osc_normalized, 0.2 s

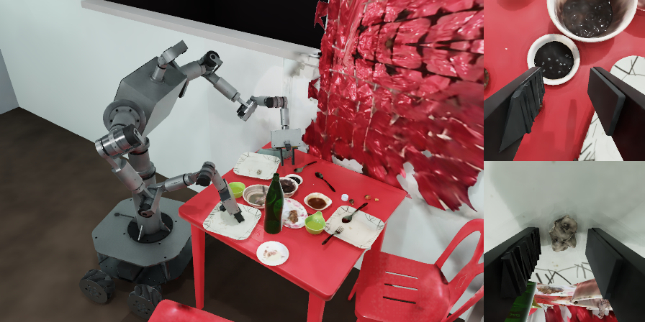R 411 -173 22, 35 20 -91, -54 84 -2, 44. L 526 199 83, 23 -43 -87, -90 -43 -3, 44. Camera 893 -1480 1259, -28 78 -56, 94 34 0

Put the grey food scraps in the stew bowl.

[0.000, 0.000, 0.000, 0.000, 0.000, 0.000, -0.23, -0.341, -0.048, -0.003, 0.102, 0.050, -0.170, -0.21]
